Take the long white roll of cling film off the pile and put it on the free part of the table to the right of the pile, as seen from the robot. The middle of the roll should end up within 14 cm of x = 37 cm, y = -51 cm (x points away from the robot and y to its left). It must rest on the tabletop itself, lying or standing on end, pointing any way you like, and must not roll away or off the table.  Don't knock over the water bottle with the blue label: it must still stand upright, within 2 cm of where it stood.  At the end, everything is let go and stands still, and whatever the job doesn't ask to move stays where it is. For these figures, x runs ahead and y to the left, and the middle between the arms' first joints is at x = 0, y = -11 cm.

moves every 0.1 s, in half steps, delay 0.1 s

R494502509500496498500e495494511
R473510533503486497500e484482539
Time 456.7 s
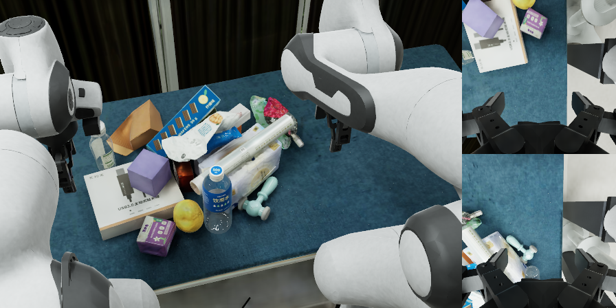C551 R548714436501600496521496402085e570626323 L425713411500600497518497402085e448626298

R443526564504472493500e468466581
R403548594502456492500e450454630
R361576612498444493500e434446677
R332600615495436497500e428450711
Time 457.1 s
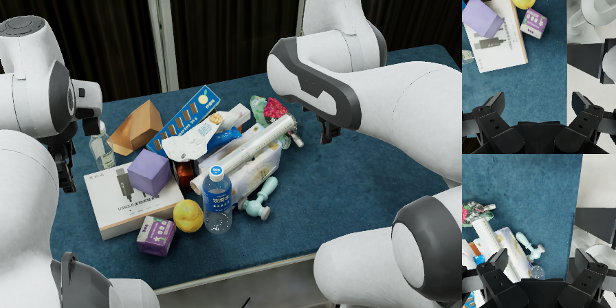C551 R543715441503600502531501405085e569624326 L425713411500600497518497402085e448626298

R320614604491438504500e428464719
R334612583487446509500e439482699
R377588558487462509500e454496654
R431554539490478508500e472502598
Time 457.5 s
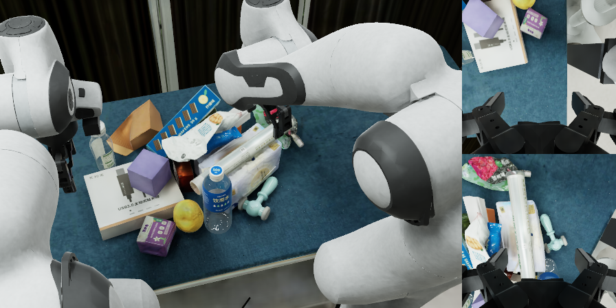C551 R515729455504600504561501421085e559618352 L425713411500600497518497402085e448626298

R470524523492490506500
R492504515495496505500
R499498506
hold
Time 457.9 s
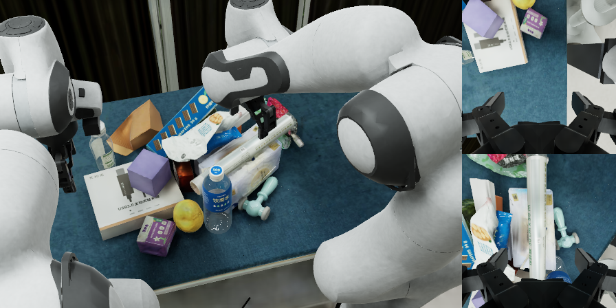C551 R509734459502600502566500425085e557618363 L425713411500600497518497402085e448626298

R499504498
R499504498
R499504498
R499504498
R499504498
R499504498
R499504498
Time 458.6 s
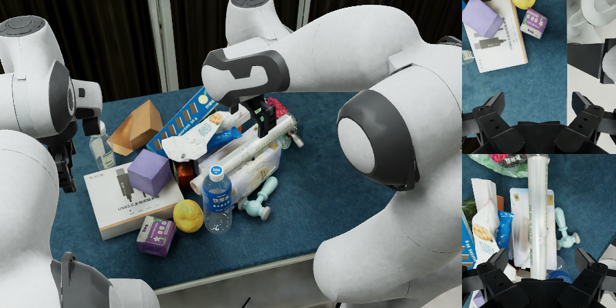C551 R509734460501600502566501425085e556618363 L425713411500600497518497402085e448626298

hold
hold
hold
hold
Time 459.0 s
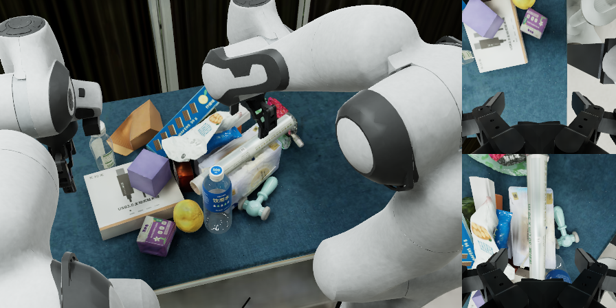C551 R509734459501600501566500425085e556618363 L425713411500600497518497402085e448626298

hold
hold
R497526505500500500475
R496548507500500500475
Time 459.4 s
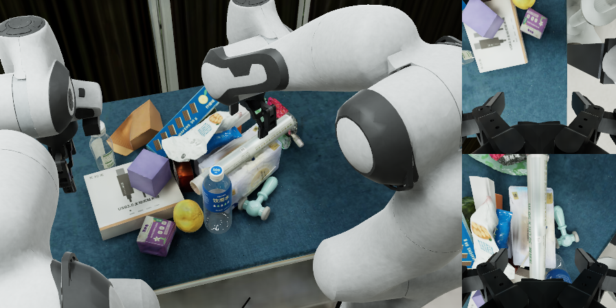C551 R509734459501600500566500425084e556619364 L425713411500600497518497402085e448626298

R495576511500502500478
R495590511502502500493
R500578510
R505572505
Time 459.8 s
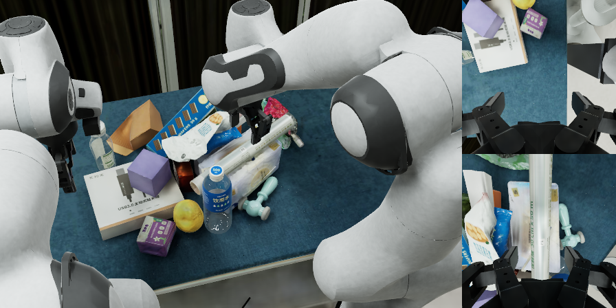C551 R508742460498600498566500425060e555619370 L425713411500600497518497402085e448626298

R509560504505502495500
R510550502508502494500
R510536500508502494500
R511532498508502494500
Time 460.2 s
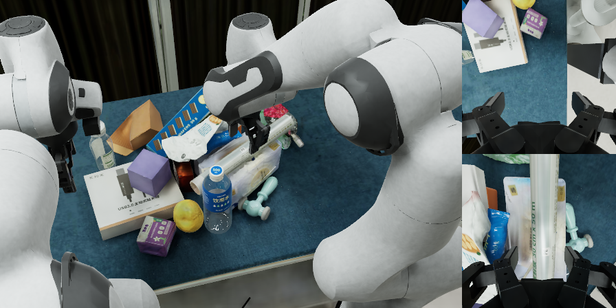C551 R507751461498600497566499425060e554621377 L425713411500600497518497402085e448626298

R511528497508500494500
R511526497508500494500
R511526497507500496500
R511524497507500496500
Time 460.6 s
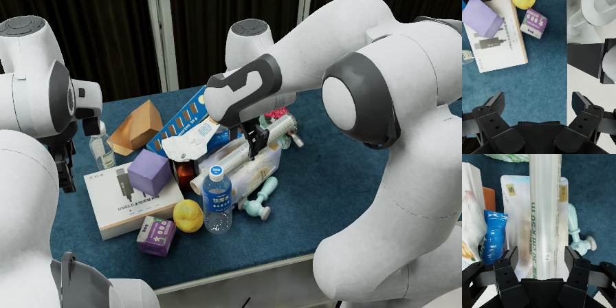C551 R507754461498600497566499425060e554622380 L425713411500600497518497402085e448626298

R511524497507500496500
R513524497508500494500
R513522497508500494500
R513518497508500494500
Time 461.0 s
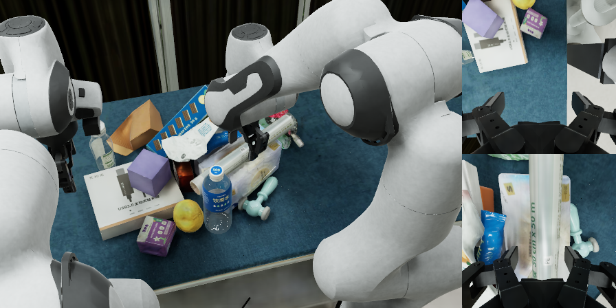C551 R507757461498600497566499425060e554622382 L425713411500600497518497402085e448626298

R511512497507500496500
R511508497507500496500
R513506497507500496500
R513506497507500496500
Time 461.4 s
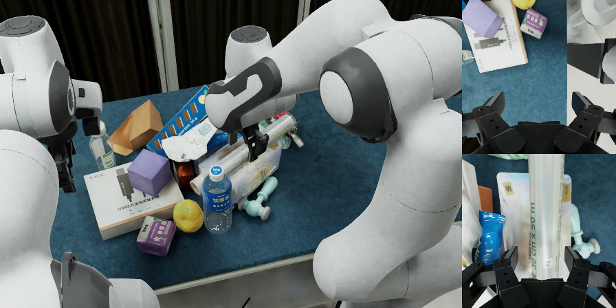C551 R507758461498600497566499425060e554623383 L425713411500600497518497402085e448626298

R513506497507500496500
R511506497507500496500
R511506497507500496500
R512506495505500495500
R509504496505500495500
R509502496505500497500
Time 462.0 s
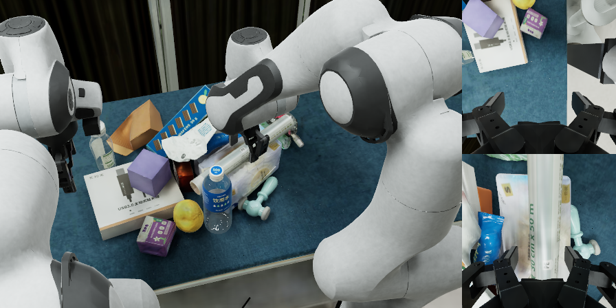C551 R507758461499600498566499425060e554623383 L425713411500600497518497402085e448626298

R509502496505500497500
R507502496
R507502496
R509502496
R509502496
R509502496
R507502496
R507502496
R507502496
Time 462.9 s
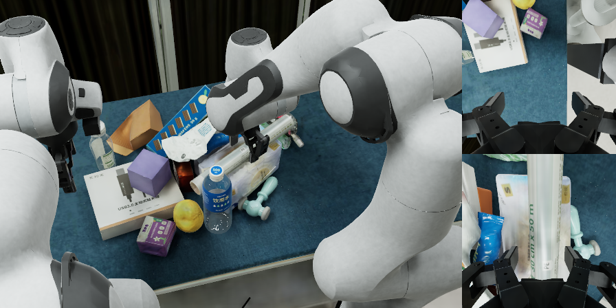C551 R507759461499600498566500425060e554623383 L425713411500600497518497402085e448626298

R507500498
R507498498
R507498498
R505498497
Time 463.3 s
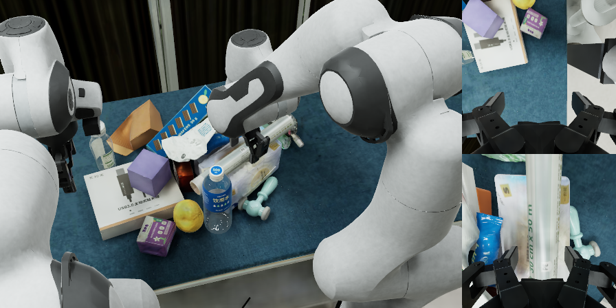C551 R508759461499600499566500425060e554623383 L425713411500600497518497402085e448626298

R505498497
R505496497502500499460
R505496497502500499460
R505496497502500499460
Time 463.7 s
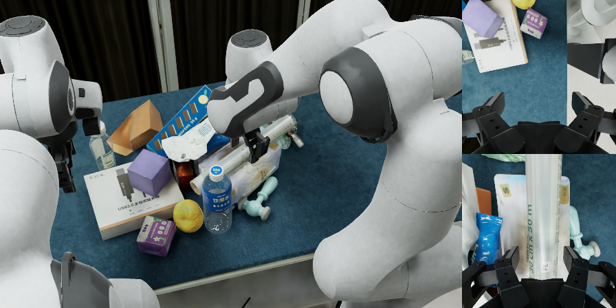C551 R508759461499600499566500425049e554623383 L425713411500600497518497402085e448626298

R505496497502500499460
R505496497502500499465
R504496499502500499465
R504496499502500499465
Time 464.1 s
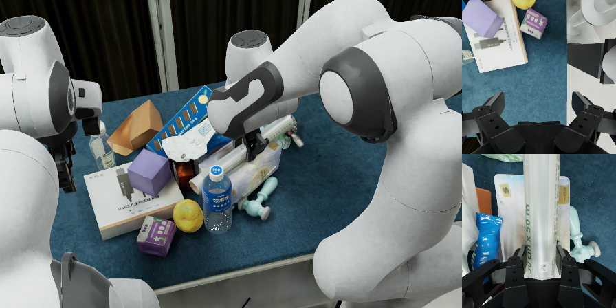C551 R508759461499600499566500425035e554623383 L425713411500600497518497402085e448626298

R505496497
R505496497
R505496497
R505494497
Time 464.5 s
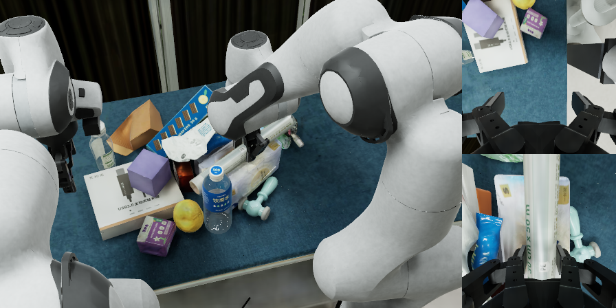C551 R508759461499600500566500425035e554623383 L425713411500600497518497402085e448626298

R503482503
R504472509
R509452521
R513434532
R523424541
R527420548
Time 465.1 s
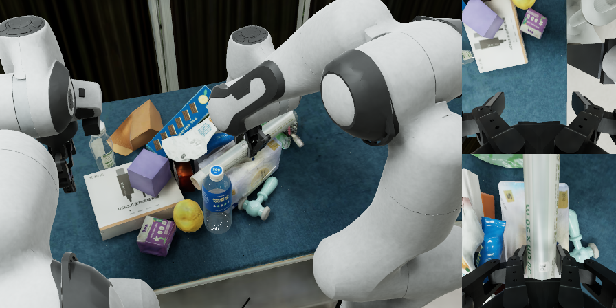C551 R509757462500600501565501424035e554622382 L425713411500600497518497402085e448626298

R526430544
R522444536
R511462523
R501474513
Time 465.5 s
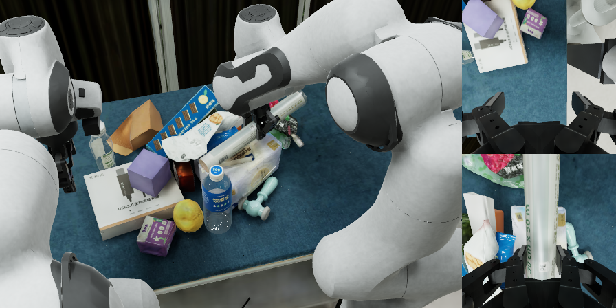C551 R513748469502600502565501424035e555621378 L425713411500600497518497402085e448626298

R495482505495498503490
R491482502495498503490
R491484502
R491486502
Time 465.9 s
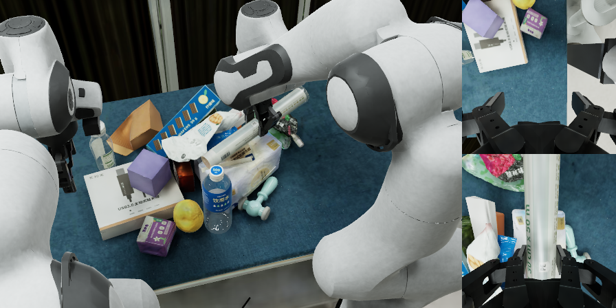C551 R515747470502600502565500424035e556621378 L425713411500600497518497402085e448626298

R491488502
R492488500
R491488502
R491488502
R491488502
R492488500
R492488500
R491490502
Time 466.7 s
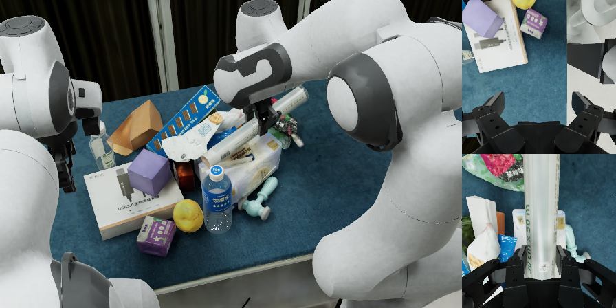C551 R514746470502600501566500424035e556621378 L425713411500600497518497402085e448626298

R494492501
R494492501
R494492499
R494492501
R494492501
R494492501
R494492501
R494492499
R494494499
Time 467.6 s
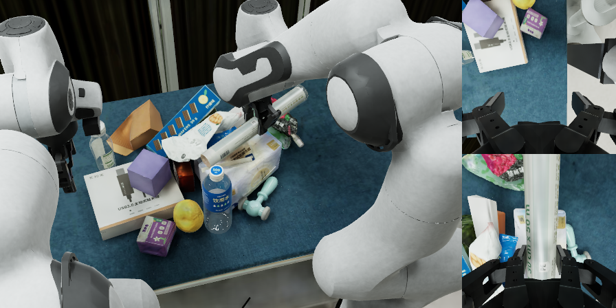C551 R514746470501600501566500425035e556621378 L425713411500600497518497402085e448626298

R496496499
R498496500
hold
hold
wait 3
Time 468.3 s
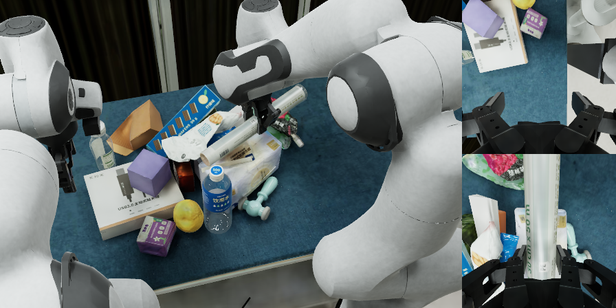C551 R514745470501600500566500425035e556621378 L425713411500600497518497402085e448626298

hold
hold
hold
hold
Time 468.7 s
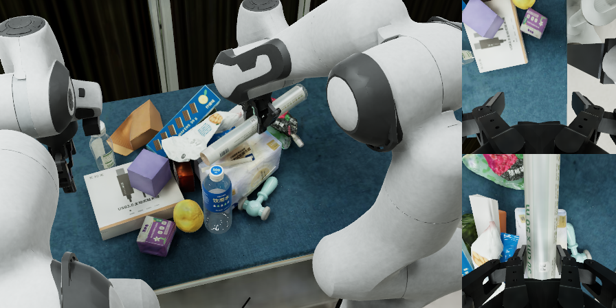C551 R514745470500600500566500425035e556621378 L425713411500600497518497402085e448626298

hold
hold
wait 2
R520502509
R542502521
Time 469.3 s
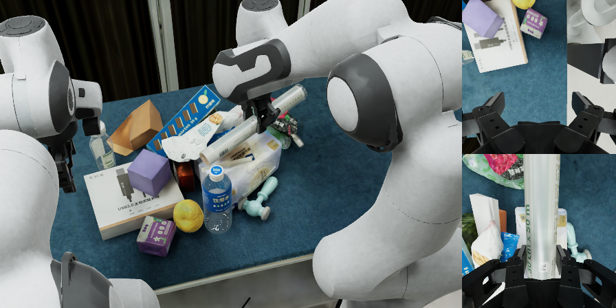C551 R514745470500600500566500425035e556621378 L425713411500600497518497402085e448626298

R569502521
R590502520500500502490
R579502513
R584502500
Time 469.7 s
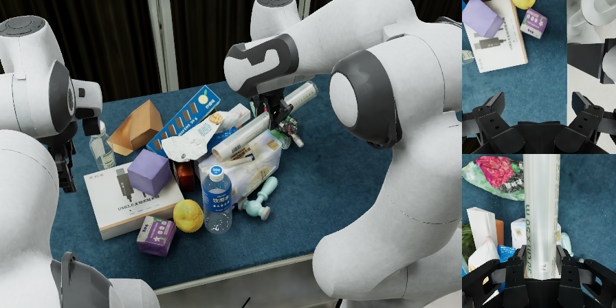C551 R522745474500600500566500425035e557621378 L425713411500600497518497402085e448626298

R588502486
R590504477498500500490
R598502470
R601502467
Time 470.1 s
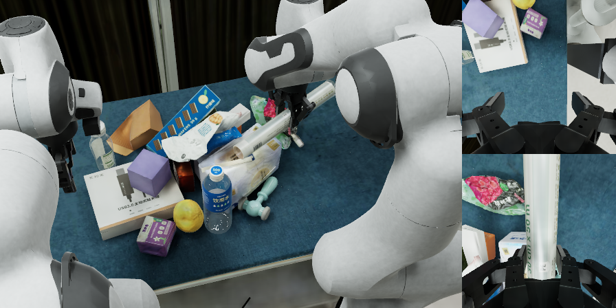C551 R534745474499600499566500425035e559620376 L425713411500600497518497402085e448626298

R599502466
R598506462500500500490
R598508460
R596510460
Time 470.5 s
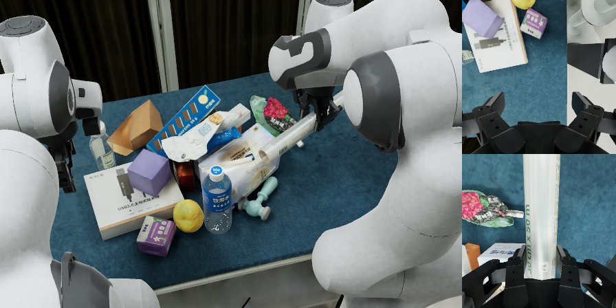C551 R548745471499600498566499425035e561619372 L425713411500600497518497402085e448626298

R594520461502502500490
R593528463
R589536466
R582552469502500500490
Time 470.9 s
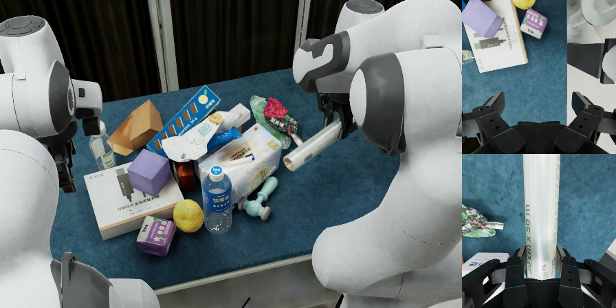C551 R562747466498600497566499425035e563619369 L425713412500600497518497402085e448626298

R575564471
R566572475
R554588482
R544604488
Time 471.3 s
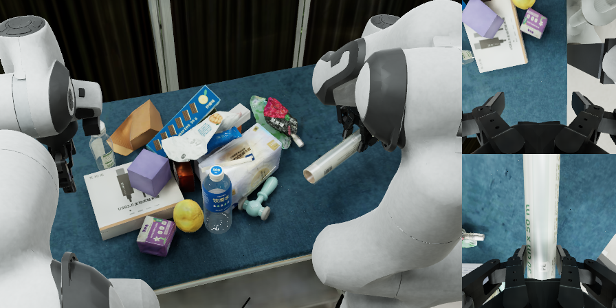C551 R571752462497600497566500425035e565619370 L425713412500600497518497402085e448626298

R537608493
R528612496
R523604499
R518594500
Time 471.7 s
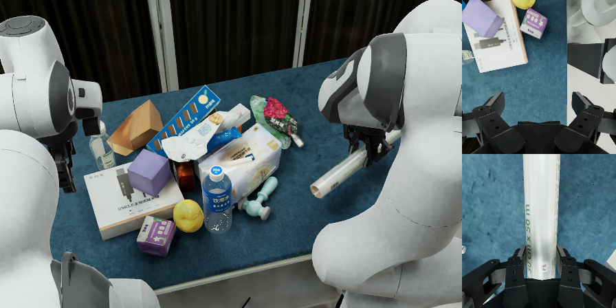C551 R576763460497600498565500424035e567620378 L425713412500600497518497402085e448626298

R514570501
R512560503
R509550506
R508548508
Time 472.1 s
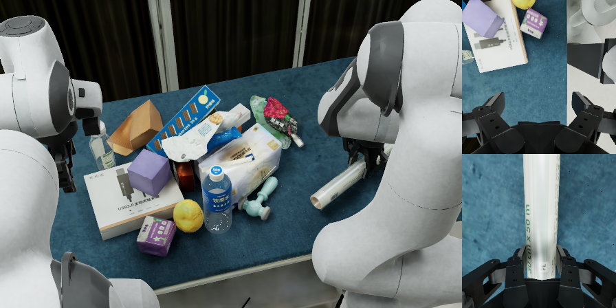C551 R577773459497600497565499424035e568623387 L425713412500600497518497402085e448626298

R508546508
R508544508
R508544508
R508542508
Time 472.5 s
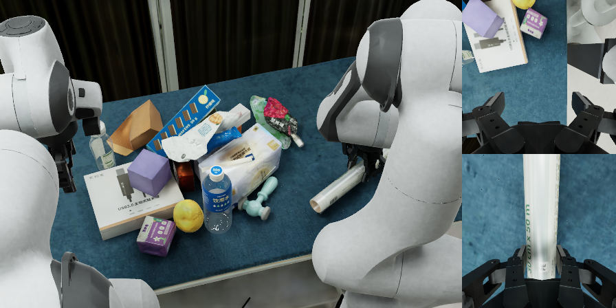C551 R577777459498600497565500424035e569625390 L425713412500600497518497402085e448626298

R508542510
R508540510
R508534510
R508530510
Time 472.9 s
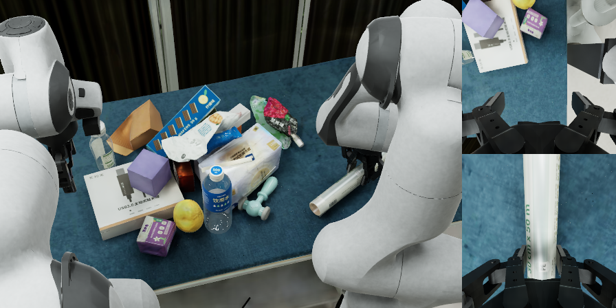C551 R578779459498600497565499424035e569626392 L425713412500600497518497402085e448626298

R508524510
R508522510
R508522510
R508522510
R508522510
R508522510
R508522510
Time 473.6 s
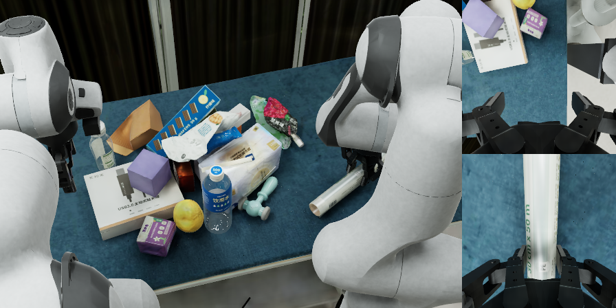C551 R578780459498600497565500424035e570626394 L425713412500600497518497402085e448626298

R506522508
R505518505
R499510504
R497504503
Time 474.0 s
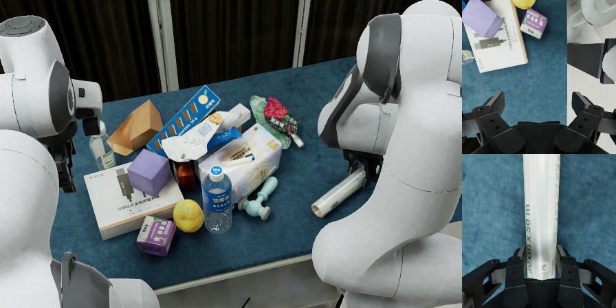C551 R579782460498600497565500424035e570628396 L425713412500600497518497402085e448626298

R495500503
R495500503
R495500503
R495500503
R496500501
hold
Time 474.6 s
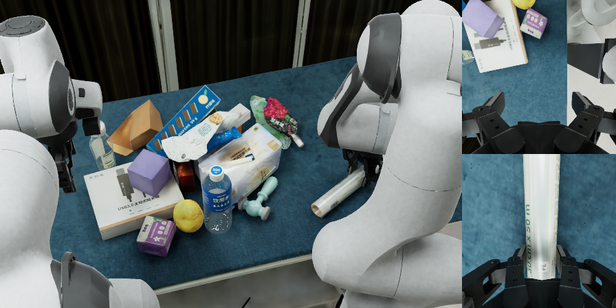C551 R579783460497600498565500424035e571628396 L425713412500600497518497402085e448626298

hold
hold
hold
R500500498500500502523
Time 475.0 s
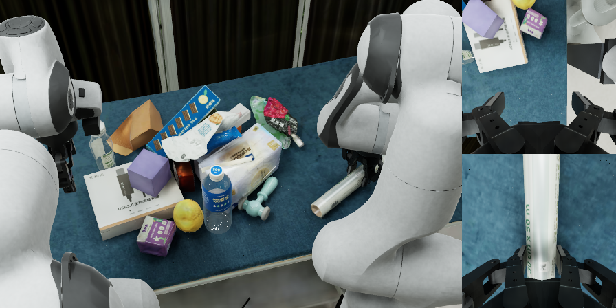C551 R579783460497600498566500425035e571628396 L425713412500600497518497402085e448626298

R500500498500502502523
R500500498500502502523
R500500498500502500515
hold
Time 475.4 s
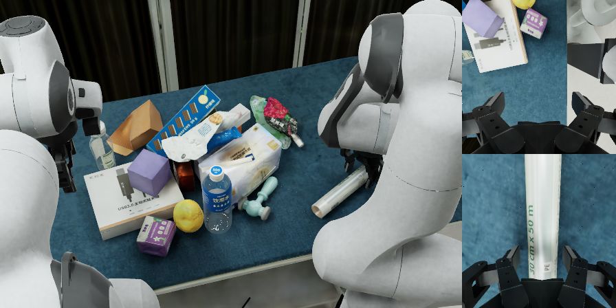C551 R579783460497600498566500425057e571628396 L425713412500600497518497402085e448626298

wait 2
R497500497
R497500497
R497500497
R497500497
R497500497
R497478497498500500527
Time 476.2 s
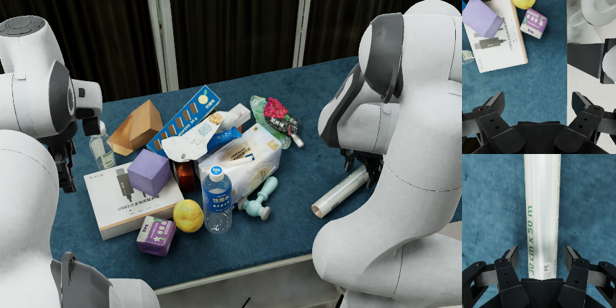C551 R579783461497600498566500425058e571628396 L425713412500600497518497402085e448626298

R497456497498500500527
R497424497498500500525
R497394497500500500512
R497376495
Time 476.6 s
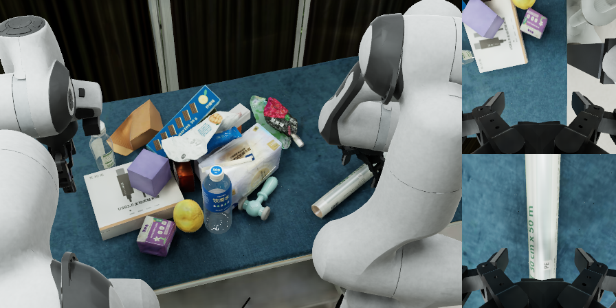C551 R579780461497600497566500425085e571627394 L425713412500600497518497402085e448626298

R496368493
R495382486
R494398484
R492422482
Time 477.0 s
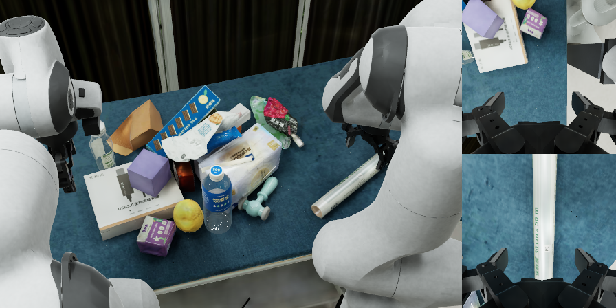C551 R579764463498600498566500425085e568622381 L425713412500600497518497402085e448626298

R492442482
R492462482
R492476482
R492484482
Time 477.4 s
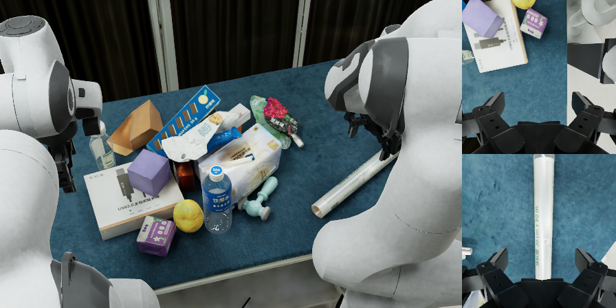C551 R580757462498600498566500425085e567620374 L425713412500600497518497402085e448626298

R492486482
R492486484
R494486484
R493488488
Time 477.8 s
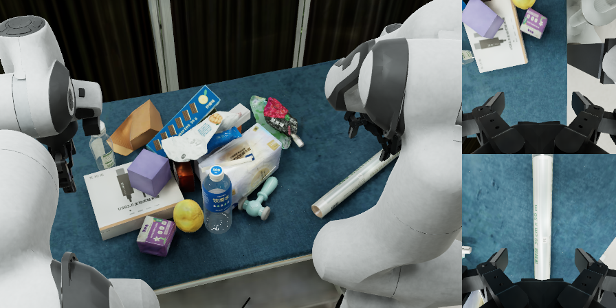C551 R579756462498600497566500425085e567619374 L425713412500600497518497402085e448626298

R493492488
R493494488
R494496490
R494494490
R494494490
R494494490
R494494490
R494494490
R494494492
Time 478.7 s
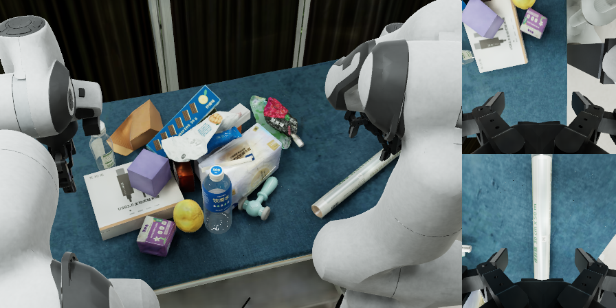C551 R579756461498600497566500425085e566619373 L425713412500600497518497402085e448626298

R493496494
R495498497
hold
hold
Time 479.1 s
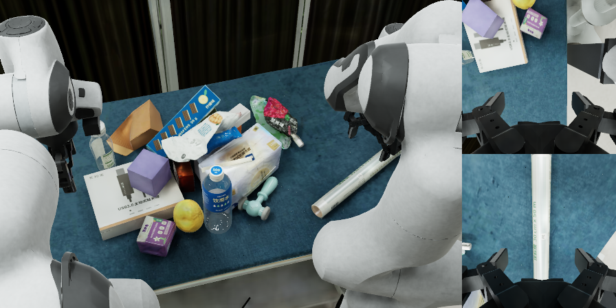C551 R579755460498600498566500425085e566619371 L425713412500600497518497402085e448626298

hold
hold
hold
hold
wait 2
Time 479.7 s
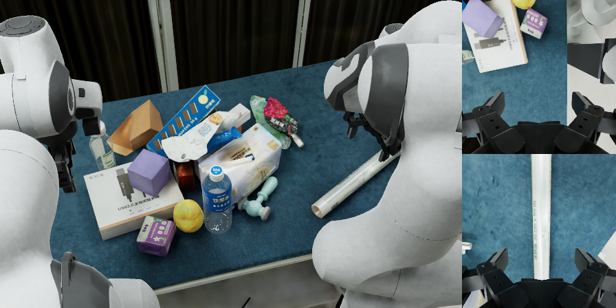C551 R578755460497600498566500425085e566619371 L425713412500600497518497402085e448626298

hold
hold
hold
hold
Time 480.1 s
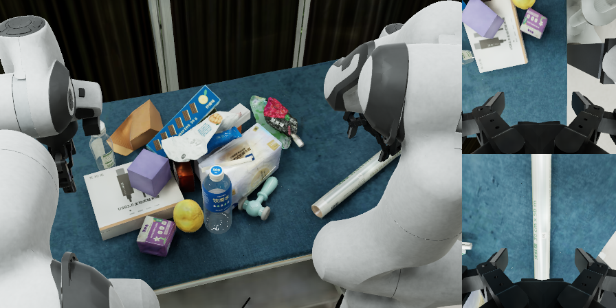C551 R578755460497600498565500424085e566619371 L425713412500600497518497402085e448626298

hold
hold
hold
hold
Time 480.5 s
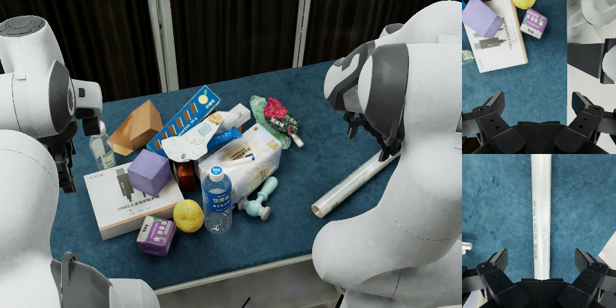C551 R578755460497600498565500424085e566619371 L425713412500600497518497402085e448626298

done
